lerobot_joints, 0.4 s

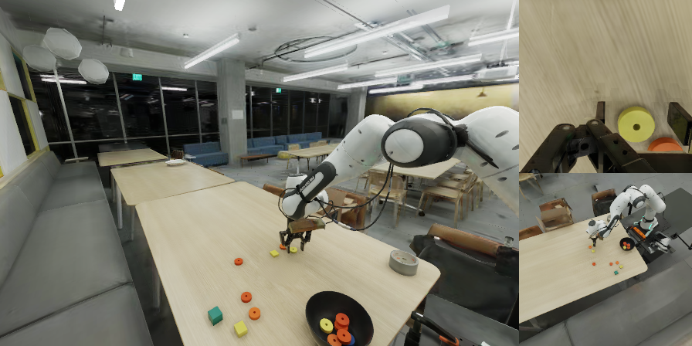R joints -4 44 -6 -97 5 141 20, 663 -106 19, -1 -1 -100, 53 85 -1, 59. Camera 206 570 587, 68 -69 -26, -71 -70 -1
{"j1.pos": -3.9, "j2.pos": 44.1, "j3.pos": -5.6, "j4.pos": -96.9, "j5.pos": 5.2, "j6.pos": 141.3, "j7.pos": 20.1, "grip.pos": 70}

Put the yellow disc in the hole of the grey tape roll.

{"j1.pos": -4.9, "j2.pos": 44.7, "j3.pos": -4.9, "j4.pos": -96.3, "j5.pos": 5.6, "j6.pos": 141.8, "j7.pos": 19.2, "grip.pos": 7}
